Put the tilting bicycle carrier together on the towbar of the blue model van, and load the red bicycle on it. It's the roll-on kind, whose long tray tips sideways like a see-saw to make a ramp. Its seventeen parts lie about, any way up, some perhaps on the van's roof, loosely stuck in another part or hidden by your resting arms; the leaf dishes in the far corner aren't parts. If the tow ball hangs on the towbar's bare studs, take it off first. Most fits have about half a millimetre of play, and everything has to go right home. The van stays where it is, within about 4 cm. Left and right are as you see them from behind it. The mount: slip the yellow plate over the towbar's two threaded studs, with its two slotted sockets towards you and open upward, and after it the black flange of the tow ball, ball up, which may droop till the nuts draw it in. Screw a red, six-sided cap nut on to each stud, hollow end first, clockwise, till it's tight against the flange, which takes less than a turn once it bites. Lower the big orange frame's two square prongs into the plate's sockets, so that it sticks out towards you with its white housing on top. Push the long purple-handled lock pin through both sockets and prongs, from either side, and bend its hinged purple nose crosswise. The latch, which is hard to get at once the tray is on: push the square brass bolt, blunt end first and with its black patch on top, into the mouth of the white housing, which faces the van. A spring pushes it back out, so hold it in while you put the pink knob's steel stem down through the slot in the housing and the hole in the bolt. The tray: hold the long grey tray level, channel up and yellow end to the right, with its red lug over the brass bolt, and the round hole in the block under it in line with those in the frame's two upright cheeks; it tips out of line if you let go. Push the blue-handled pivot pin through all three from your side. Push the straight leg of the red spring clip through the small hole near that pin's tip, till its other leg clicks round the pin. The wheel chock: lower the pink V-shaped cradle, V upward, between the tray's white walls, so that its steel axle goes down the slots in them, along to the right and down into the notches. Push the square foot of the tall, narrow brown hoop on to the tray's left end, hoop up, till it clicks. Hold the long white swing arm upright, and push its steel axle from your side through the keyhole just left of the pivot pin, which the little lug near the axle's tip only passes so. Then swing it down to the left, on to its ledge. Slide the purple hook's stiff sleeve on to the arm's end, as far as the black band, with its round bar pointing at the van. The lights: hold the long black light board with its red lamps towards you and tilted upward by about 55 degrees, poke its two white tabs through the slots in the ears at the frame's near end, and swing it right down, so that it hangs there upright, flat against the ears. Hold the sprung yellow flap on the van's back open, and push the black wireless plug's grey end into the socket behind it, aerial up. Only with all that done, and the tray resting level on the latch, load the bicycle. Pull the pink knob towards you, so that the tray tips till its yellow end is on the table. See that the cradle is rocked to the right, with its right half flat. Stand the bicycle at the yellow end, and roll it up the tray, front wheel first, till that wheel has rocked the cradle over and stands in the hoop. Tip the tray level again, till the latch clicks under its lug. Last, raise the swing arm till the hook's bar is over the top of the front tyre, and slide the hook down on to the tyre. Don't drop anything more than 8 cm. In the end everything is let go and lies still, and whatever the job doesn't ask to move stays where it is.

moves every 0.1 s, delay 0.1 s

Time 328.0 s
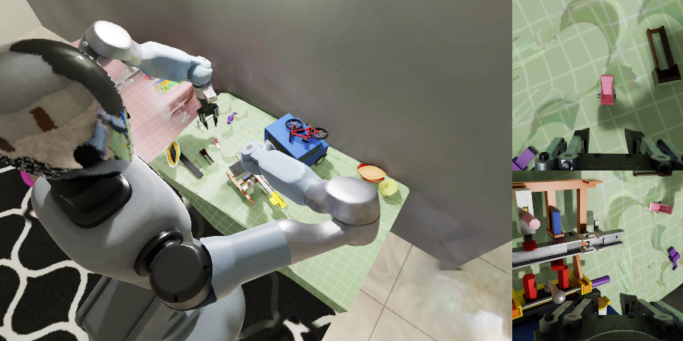C557 R500736426497577564446445564023e552637314 L451761478504600494413500451038e391629441

hold
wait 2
L505508491
L508514485
L507513485
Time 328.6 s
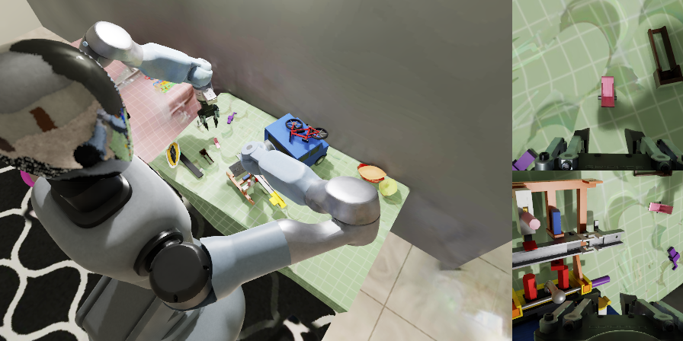C557 R500736426497577564446445564023e552637314 L452764475504600495413500451038e391630441

L505511489
L506510492
L505508492
L503507496
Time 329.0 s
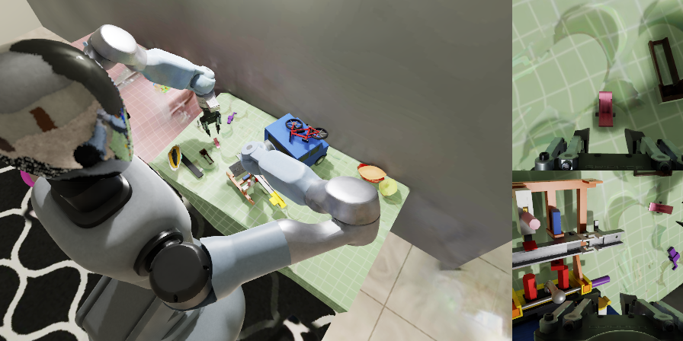C557 R500736426497577564446445564023e552637314 L454768472503600494413500451038e393632441

L502508498
L502508499
L502504499
L502503500
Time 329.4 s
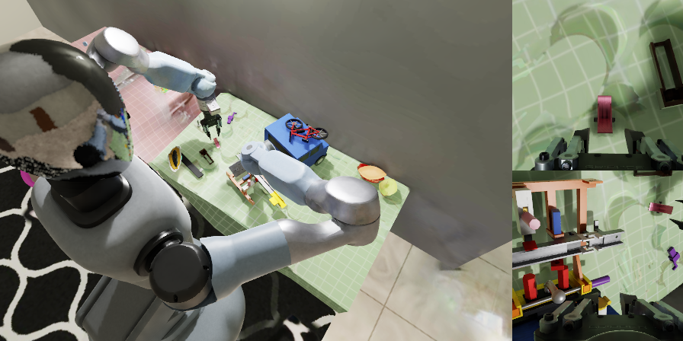C557 R500736426497577564446445564023e552637314 L454771471503600494413500451038e394634441

L502504500
L502506499
L503506499
L503504499
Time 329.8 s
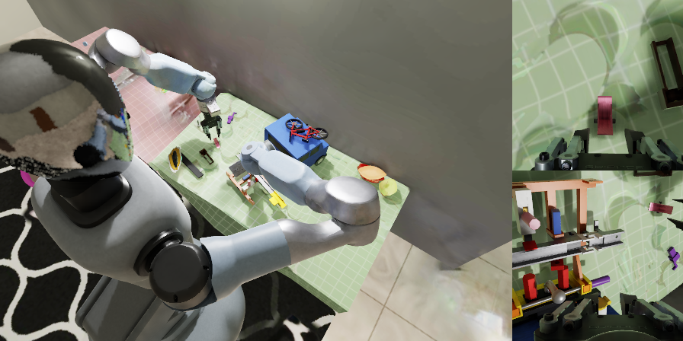C557 R500736426497577564446445564023e552637314 L454773471503600494413500451038e395635441

L502501500
hold
L502500500
L502500500
L502500499
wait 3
L501500500500500500462
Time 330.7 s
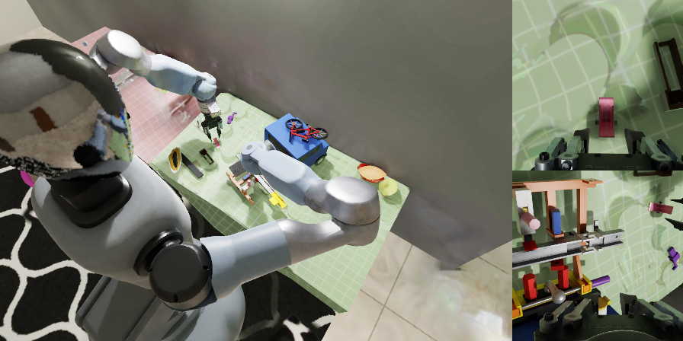C557 R500736426497577564446445564023e552637314 L454773471504600494413500451038e396636441

L500500500500500501462
L500500500500500501475
L499500501500500500485
L499500501500500500485
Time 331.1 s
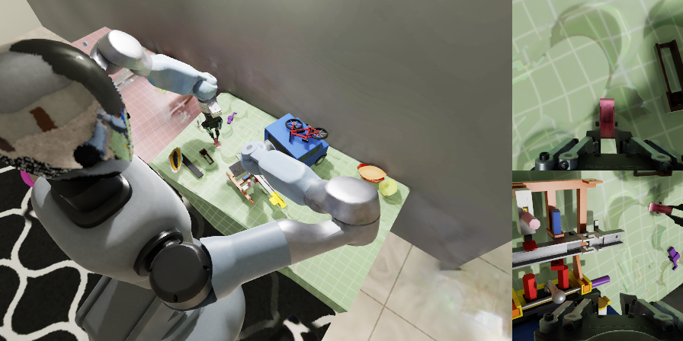C557 R500736426497577564446445564023e552637314 L454773471503600494413500451016e396635441

L499500500500500500485
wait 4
L500490500
L500480500
L508466494499498500490
L515459485498497499490
L526461476498497498490
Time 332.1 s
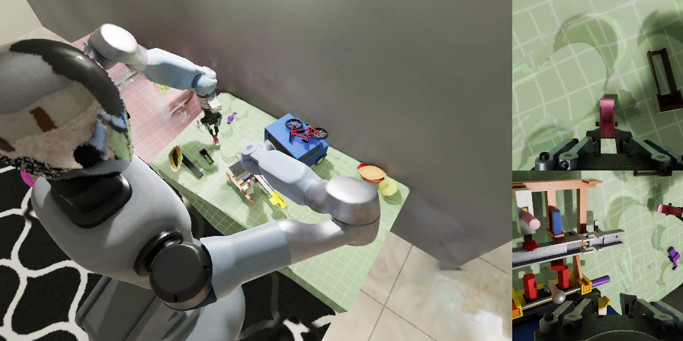C557 R500736426497577564446445564023e552637314 L457762468503600493414499449016e393630441

L530466470497497498490
L529474469497498498490e500493499
L526480474498498499490e501497500
L522484476
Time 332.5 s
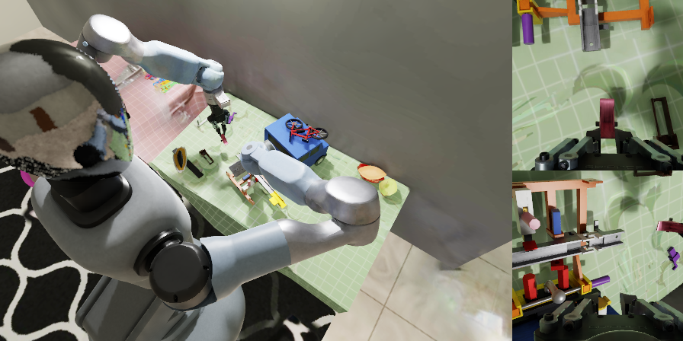C557 R500736426497577564446445564023e552637314 L467751457506599490417499445016e393625440

L523486475498499499490
L525486473498498498490
L523488475
L524490474499498499490
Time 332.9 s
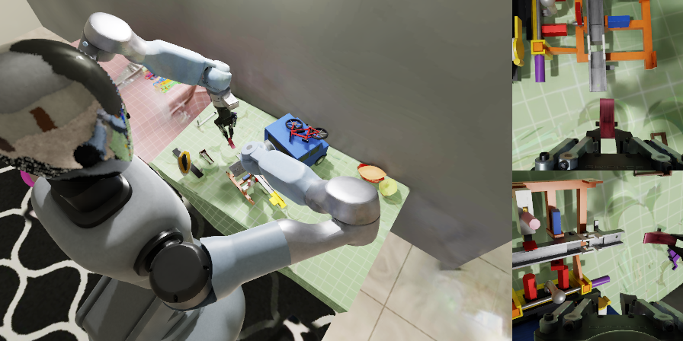C557 R500736426497577564446445564023e552637314 L476746448507599488418499442016e396624440

L526492473498498499490
L524493474498498499490
L521502478e511510500
L517508481499499499490e510513501
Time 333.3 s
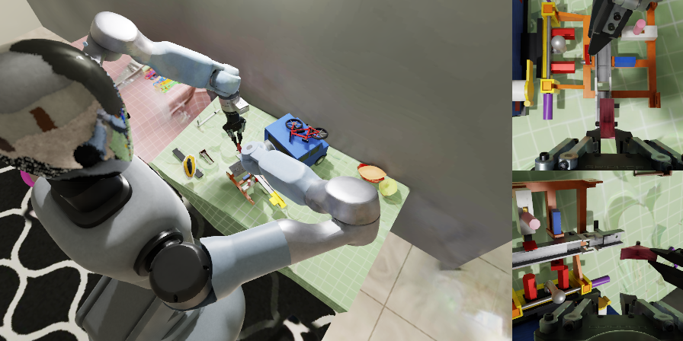C557 R500736426497577564446445564023e552637314 L485744438509599487420499439016e400624439

L513511482498499499490
L510508487498499500490
L507505492
L504506497
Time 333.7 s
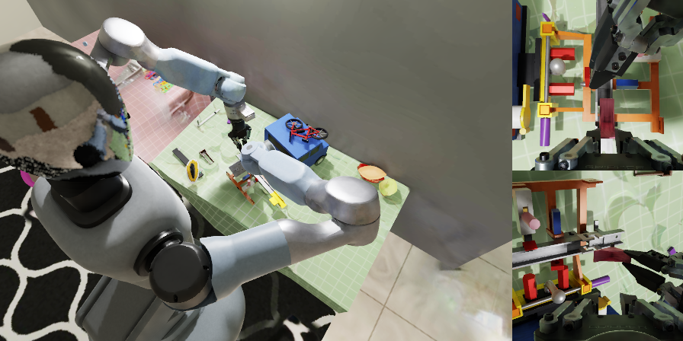C557 R500736426497577564446445564023e552637314 L489747433509598484421498439016e404628440

L502508499
L501508499
L501507500
L501507500
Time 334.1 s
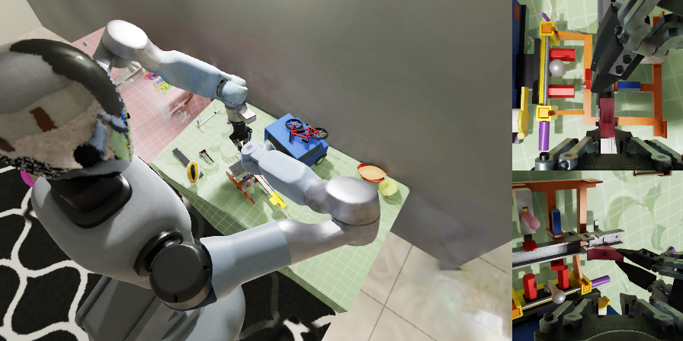C557 R500736426497577564446445564023e552637314 L490750433510598484421498438016e405629440

L500507499
L500507499
L500506500
L500503500
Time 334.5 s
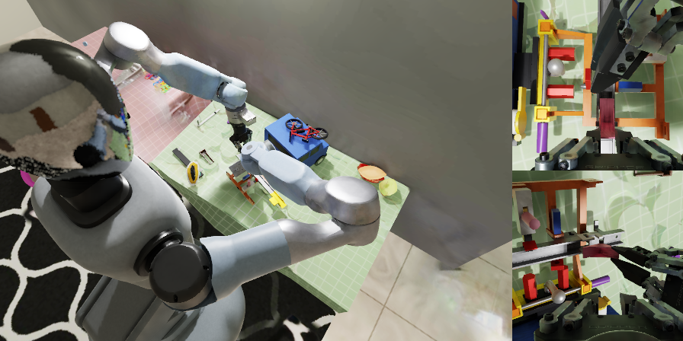C557 R500736426497577564446445564023e552637314 L490752433510598484421498438016e406630440

Le503495499
Le503495499
hold
hold
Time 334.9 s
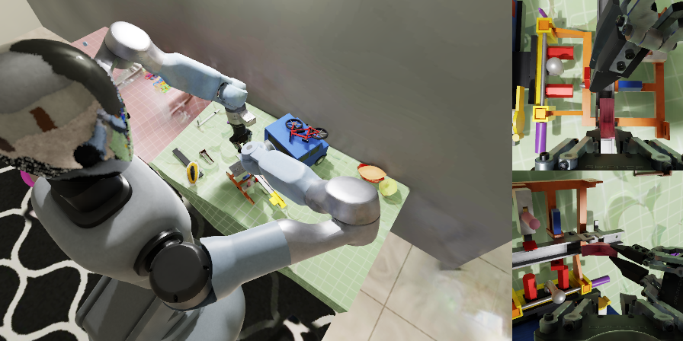C557 R500736426497577564446445564023e552637314 L490753433509598484421498438016e406630439

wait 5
L500502501
L501503501500499500490
L500506501
L499508499
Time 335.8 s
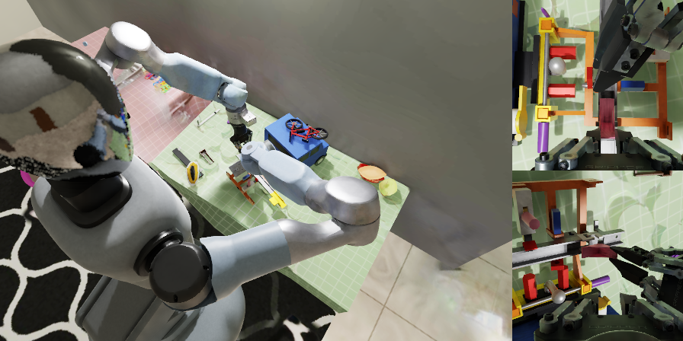C557 R500736426497577564446445564023e552637314 L490754433510598484422498438016e407630439

L498506499
L498503499
L498502500
L499503500
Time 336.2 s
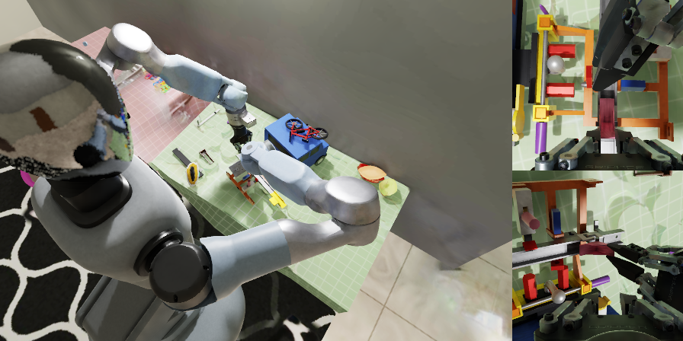C557 R500736426497577564446445564023e552637314 L490755433510598484422498438016e407631439

L499503501
L500503501
L501502500
L500502498
L499502498
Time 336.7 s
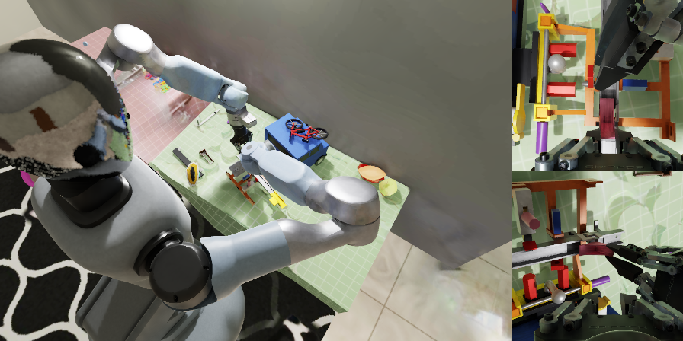C557 R500736426497577564446445564023e552637314 L490755433510598484422498438016e407631439

L498503498
L498503498
L498503498e503497499
L498504499e503497499
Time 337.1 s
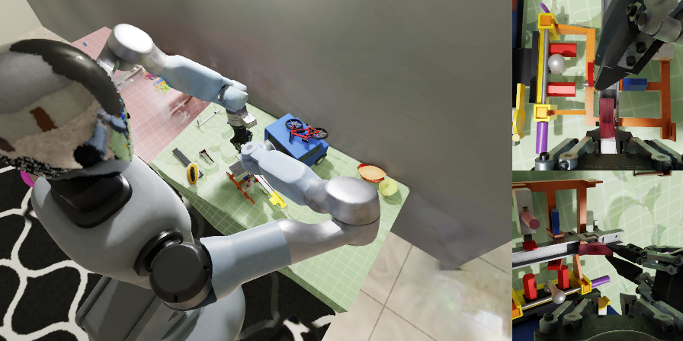C557 R500736426497577564446445564023e552637314 L490756433510598484422498437016e407631439

L499503499
L499503498
L499502498
L499502498
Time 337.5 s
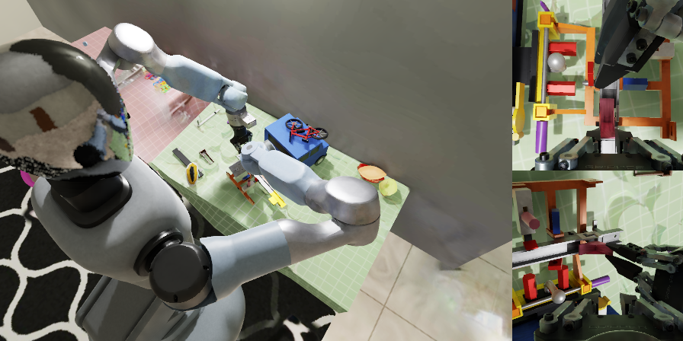C557 R500736426497577564446445564023e552637314 L490756434510598485422498438016e407630439

L499502498
L499502498
L499502498
L499502498
L499502498
L499502498
L499502498
L499502498
L499502498
L498500498499501498490
L497498497498501497490
L497498497
L498498498
L499498499
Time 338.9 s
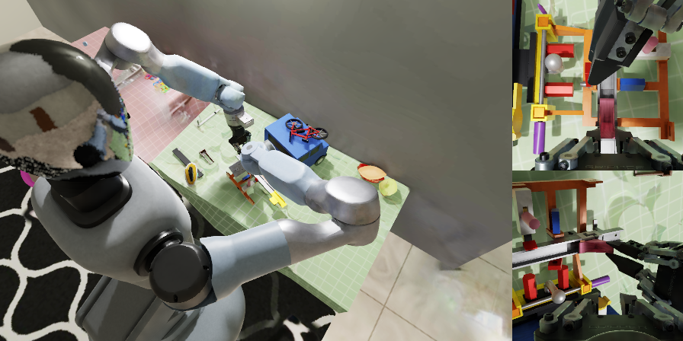C557 R500736426497577564446445564023e552637314 L489756433512598483421499438016e406630440

L500498499
L500499499
L500500500
L500501500
L500503500
L500504500
L500505500
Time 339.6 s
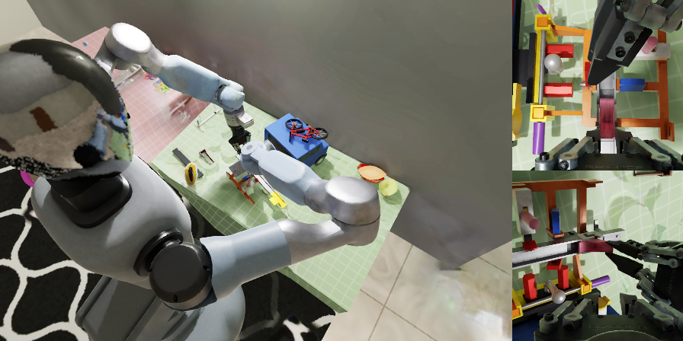C557 R500736426497577564446445564023e552637314 L489757433512598483421499438016e406631440

L501503500
hold
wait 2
L500501500502499501490
L500501500505498503490
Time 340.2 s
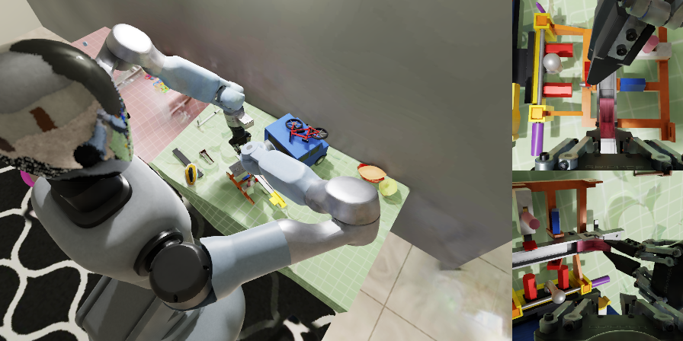C557 R500736426497577564446445564023e552637314 L489757433512598484422499438016e406631439

L500500499503499502490
hold
hold
hold
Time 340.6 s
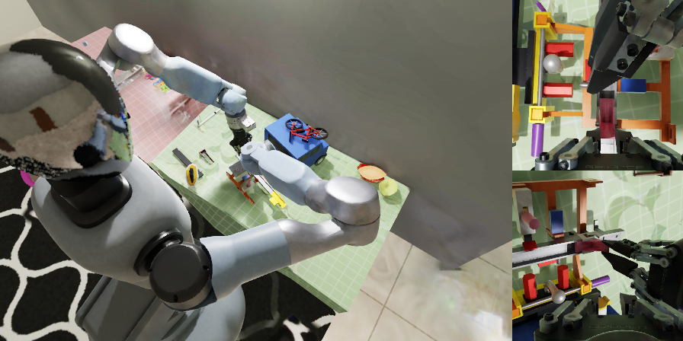C557 R500736426497577564446445564023e552637314 L490757432510598486422499437016e408631439

hold
hold
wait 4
L501500498501500501490
L502500497
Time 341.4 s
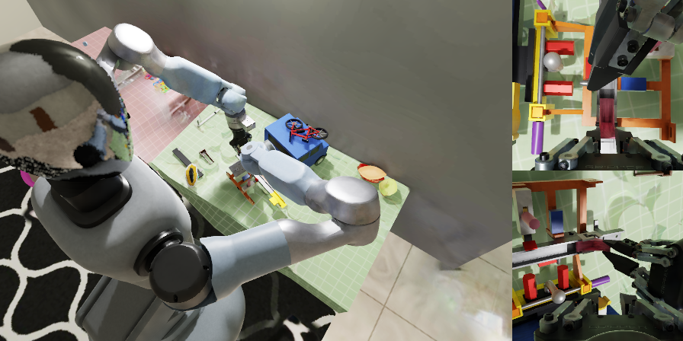C557 R500736426497577564446445564023e552637314 L489757433510599487423499437016e408631439

L504500495501501501490
L505500495
L505500495
L505499495501501501490
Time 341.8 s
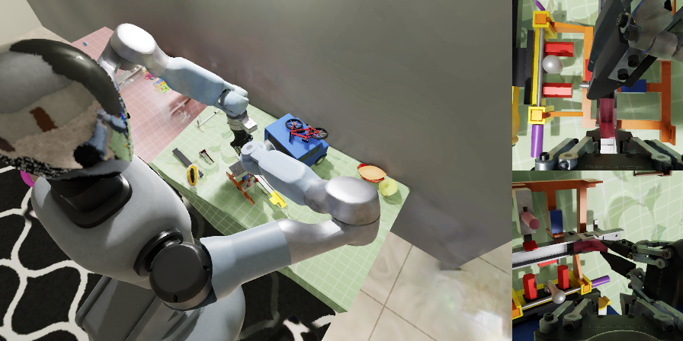C557 R500736426497577564446445564023e552637314 L490758432508599489422499437016e410630439

L504499496e510494497
L504499496
hold
L502500498
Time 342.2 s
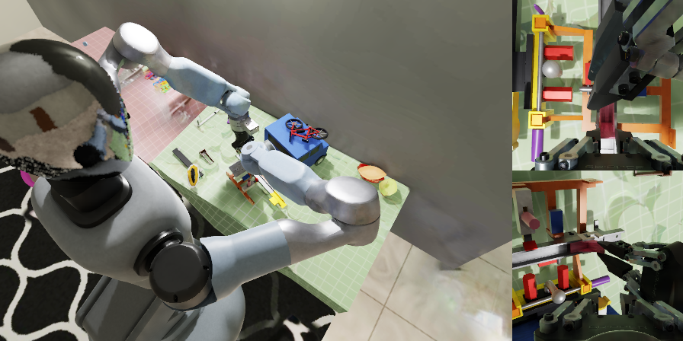C557 R500736426497577564446445564023e552637314 L491757431507599489422499437016e412629438

L502502498
L502503498
L500504500
L500504500e505497498
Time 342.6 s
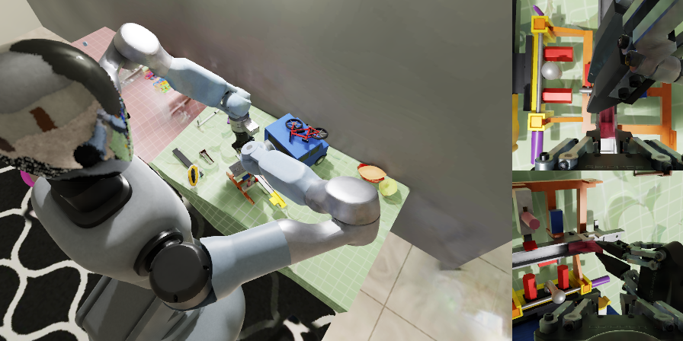C557 R500736426497577564446445564023e552637314 L491758431508599489422499438016e413629438

L500503500e505496498
hold
hold
hold
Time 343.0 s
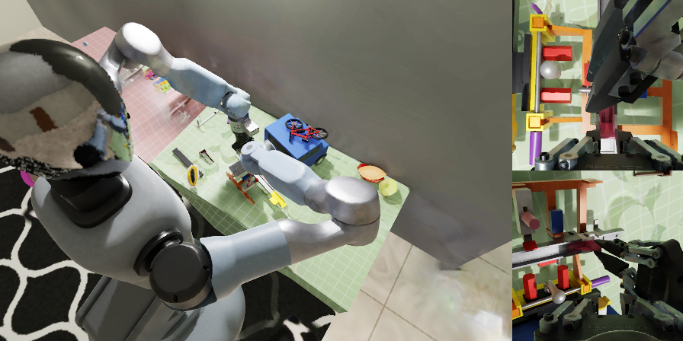C557 R500736426497577564446445564023e552637314 L491759431508599489422499438016e414629438

L501500500500500500514
L501500500500500500508
L500500500500500500506
hold
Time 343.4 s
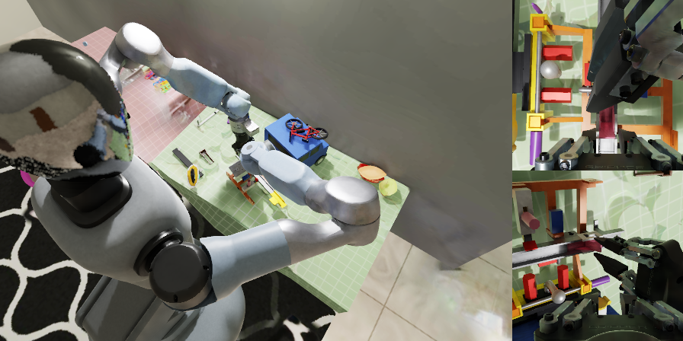C557 R500736426497577564446445564023e553637312 L491759431508599489422499438023e413628438

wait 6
R505486484499505505500 L499487501500500500508
R509472467497510510500 L498475502500500500508
R511473465498510509500 L495475508500495497506
R507481469499508507500 L491483510500491494500
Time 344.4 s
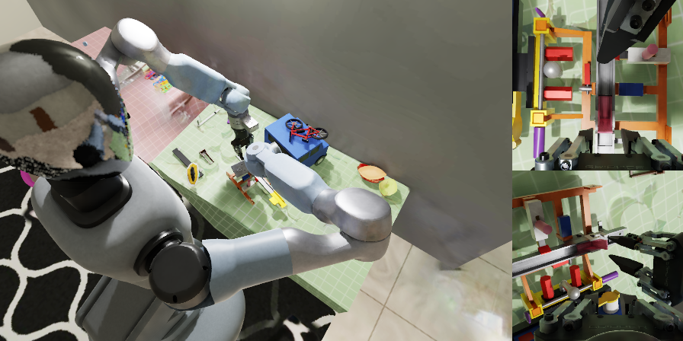C557 R504728416496578562459442571023e555635302 L491752432510599489423500436030e408625438

R507487468498508508500 L487488510500490493500
R509487469499508508500e504489463 L486491509499490493500
R510489468499508507500e502489462 L484494511499490494500
R510491467498507506500 L483497512500489494500e467497500
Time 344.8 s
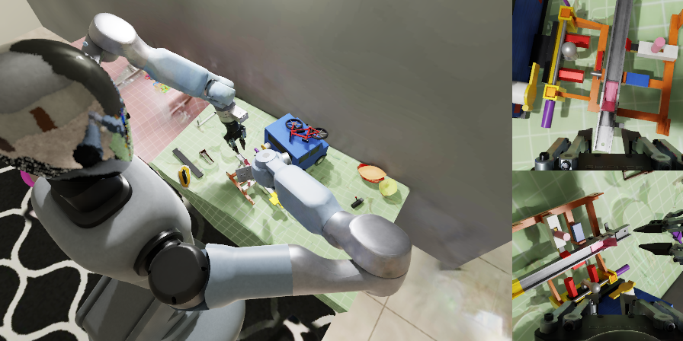C557 R508723401495580560476440577023e557632283 L484748438522597492437508423031e392624440

R510492466498507507500 L484498511500489493500e468497499
R510493466498508507500 L481501512500490494500
R510494467498508507500 L481502512500490494500
R510495467498508507500 L483502512500490494500
